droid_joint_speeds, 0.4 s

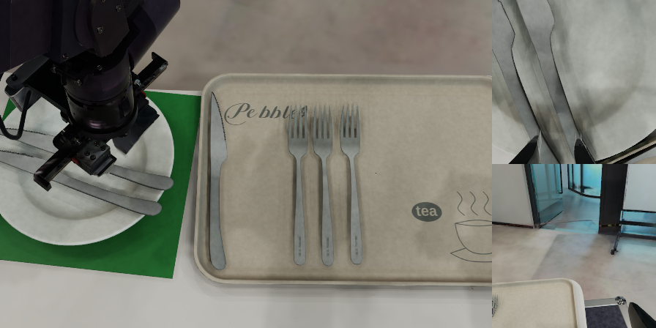R joints -2 2 0 0 3 2, 247 -319 228, 99 -8 -8, -9 -100 -4, 88. L joints -27 128 100 -62 -7 -81, 381 120 82, 0 10 -99, 81 -59 -6, 23. Camera 73 -23 678, 45 0 -89, 1 -100 0

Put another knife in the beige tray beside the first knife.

[0.00, 0.00, 0.00, 0.00, 0.00, 0.00, 0.00, 0.09, -0.04, -0.04, 0.01, -0.01, -0.30, 0.72]
